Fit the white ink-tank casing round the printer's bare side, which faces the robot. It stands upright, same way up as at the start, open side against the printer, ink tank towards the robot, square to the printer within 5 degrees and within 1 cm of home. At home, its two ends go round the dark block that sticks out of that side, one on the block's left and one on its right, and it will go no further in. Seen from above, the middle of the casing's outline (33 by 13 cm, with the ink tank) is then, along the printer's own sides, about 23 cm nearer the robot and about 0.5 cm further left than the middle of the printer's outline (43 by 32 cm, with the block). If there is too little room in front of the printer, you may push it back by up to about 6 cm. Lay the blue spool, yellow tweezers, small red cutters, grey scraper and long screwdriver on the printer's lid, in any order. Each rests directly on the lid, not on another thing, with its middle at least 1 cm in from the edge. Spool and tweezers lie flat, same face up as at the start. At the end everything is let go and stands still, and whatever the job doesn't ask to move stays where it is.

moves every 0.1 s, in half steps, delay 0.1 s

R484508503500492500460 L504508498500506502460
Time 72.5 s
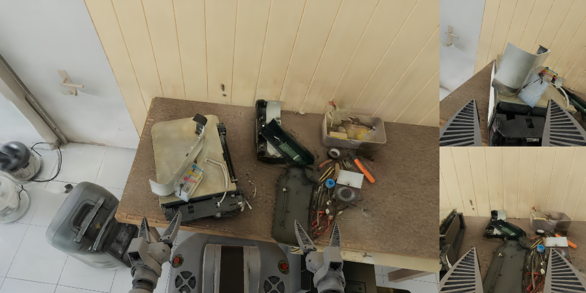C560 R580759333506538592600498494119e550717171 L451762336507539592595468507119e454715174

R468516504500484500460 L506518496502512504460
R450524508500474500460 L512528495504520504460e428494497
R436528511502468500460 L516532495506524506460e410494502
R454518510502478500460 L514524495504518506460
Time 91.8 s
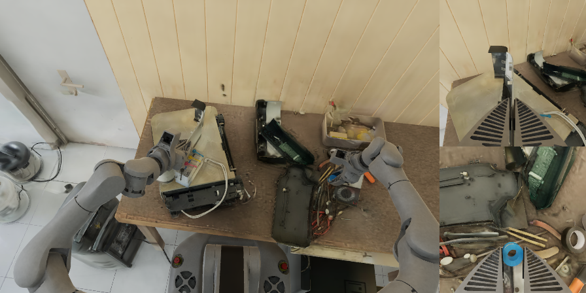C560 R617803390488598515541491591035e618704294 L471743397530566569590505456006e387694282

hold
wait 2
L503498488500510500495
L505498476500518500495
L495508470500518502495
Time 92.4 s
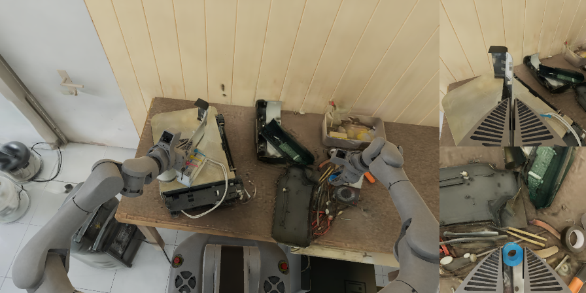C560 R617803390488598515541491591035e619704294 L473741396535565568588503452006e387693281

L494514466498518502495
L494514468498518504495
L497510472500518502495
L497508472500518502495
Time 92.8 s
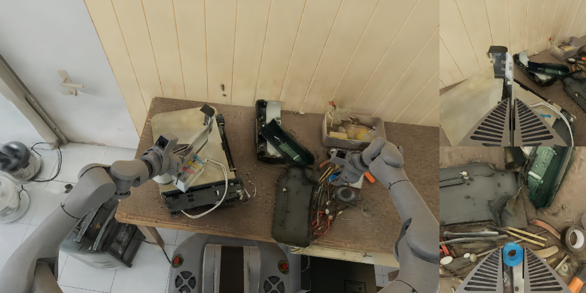C560 R617803390488598515541491591035e619704294 L473741390544565563580504440006e384689274

Re504488502 L496512468500516502495e495508474
R492476500e512476497 L496510468500516502495e495518478
R482444509 L502524460496518502495
R472438499502500502490 L502522460494516502495
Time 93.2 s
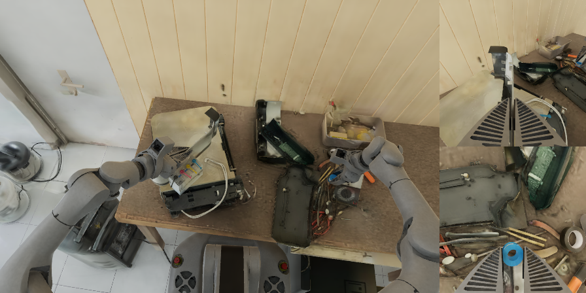C560 R616800391488598515541491591035e620702293 L474739385551563558572505431006e383689269

R470438493 L499510470498514502495e497516484
R468436494502498502490 L499510472500512502495e499528486
R458438498504498504490 L502516466496512500495
R452442496 L502518464496512500495
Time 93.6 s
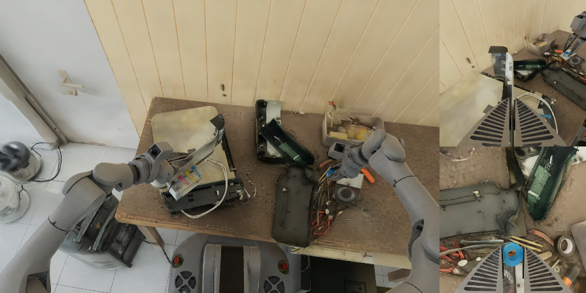C560 R610788390487598517541490591035e623696291 L474740379557564552564505424006e382691265

R448446494502498504490 L499510472500512500495e499516484
R466468496 L499514482498506502495e500524494
R462476496502498504490 L506514460498512500495
R444474493 L505504440500520500495
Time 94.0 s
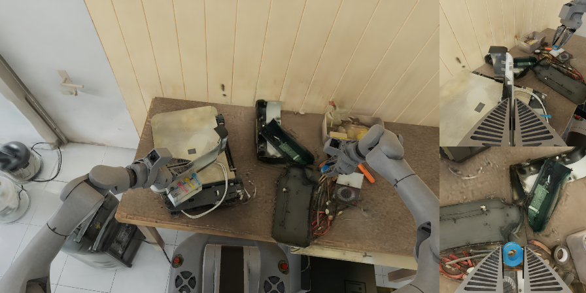C560 R601779390485597518540489591035e625693290 L475740373561564547558505419006e382693262

R432468495504498504490e502476502 L510518421498524500495
R456480498e502478502 L505524446496514502495e499524478
R460484498 L506520448496512500495e501530478
R444486495502498502490 L505508438498514500495
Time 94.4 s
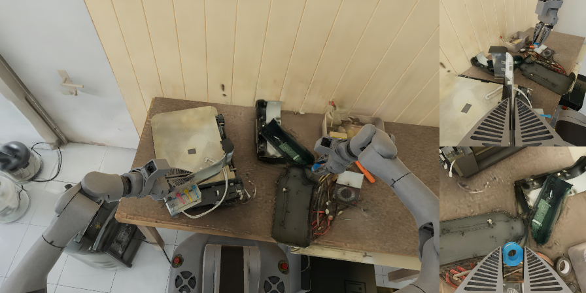C560 R591774389483596520539488591035e625690290 L476740362566563540547505412006e381695256

R425488490 L508512424498516500495
R450490494 L507516446498512500495
R450494494 L508520448496512500495
R436492495502498502490 L507518438498514500495
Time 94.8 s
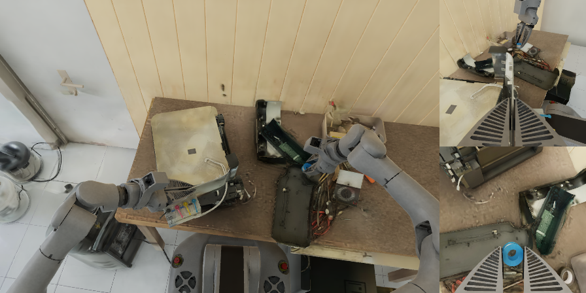C560 R581771388482596521538487591035e624689292 L478741350570563533538505408006e381699249

R422490494 L512522423498518500495
R449500490 L508520448498510500495
R447504488500498502490 L508530462498508500495
R433502489 L510540461500510500495
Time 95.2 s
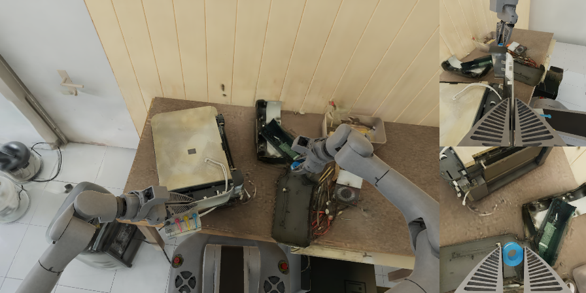C560 R569768388481595523538485591035e621689296 L480743339573563526530505405006e381702243

R421504486500498502490 L514546451500512500495
R449508488 L508532468498506500495
R449508486 L507536480e497490486
R435504489498498502490 L507548486500502502495e498488490
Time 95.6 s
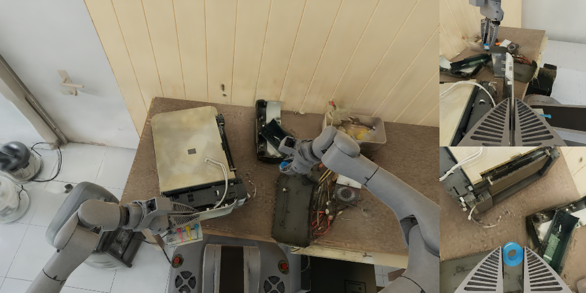C560 R558767388480595525538484591035e618690299 L481750333574563522524505403006e382704238

R419504486 L511558479498506500495
R451508486 L505538488
R449508486500496500490 L502536498
R435504489 L504548502
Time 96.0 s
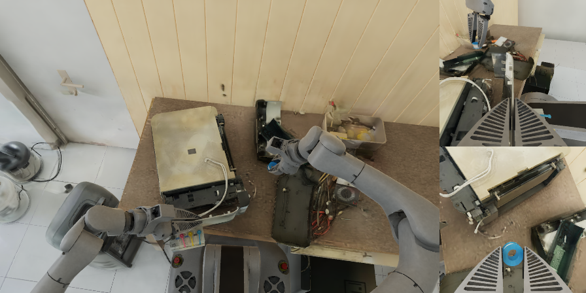C560 R547766387479594525537484591035e613691304 L484758330575563520522505402006e382703237

R419506484498496502490 L506556502
R447510484 L502536502
R461510488 L504544504
R457506490500500500490e479492515 L508564504
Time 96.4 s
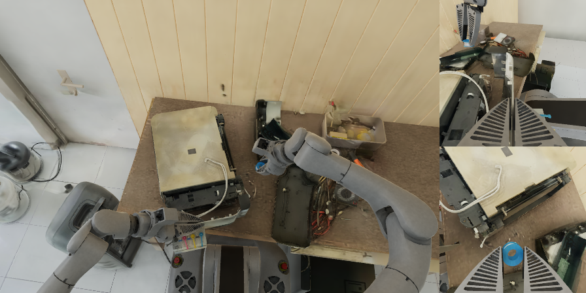C560 R535765386478594526536484592035e607693308 L485766330575563520522505403006e382705238

R461506490e485486513 L504550504
R464502494 L504548506
R454500494500498500490 L508564506
R462502492 L504546506
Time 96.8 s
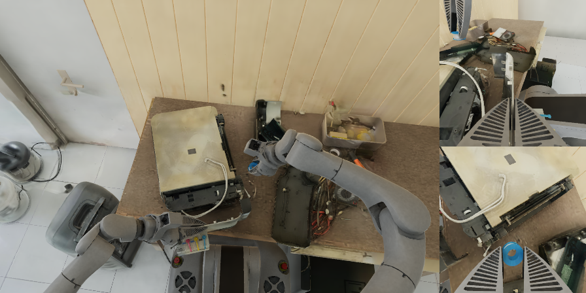C560 R528765385477594527536483592035e603692311 L487778330575563519522504403006e383706240

R455508488 L498524508
R437504489500498502490e463494520 L498522504
R421506484e457490522 L498526502
R452500494 L498516502
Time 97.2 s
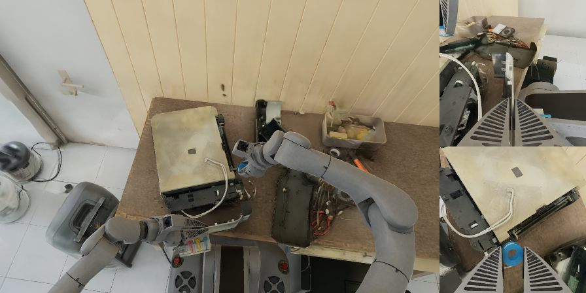C560 R517765384476593526536483592035e597692314 L488783331575563520522504403006e383708241

R450498494 L496516502
R439500491502498500490 L498522502
R424498492 L498524502
R454500492 L496514502
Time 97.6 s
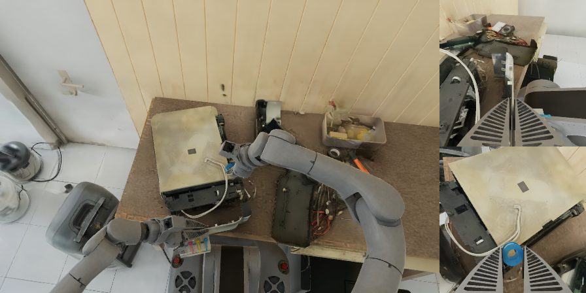C560 R506764383475593528535482592035e589691317 L488787331575563520522504403006e383709242

R454508492 L496508502
R441518491500498500490e459492512 L498504500
R447516490e466488510 L498504500
R450518496 L498504500
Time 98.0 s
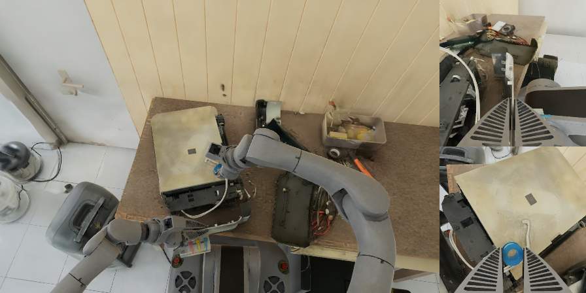C560 R495765382474593528535482592035e581691320 L488788331575563520522504403006e383709242

R448530496 L498504500
R445546487 L498504500
R449548486e466498504
R469534487e486482505
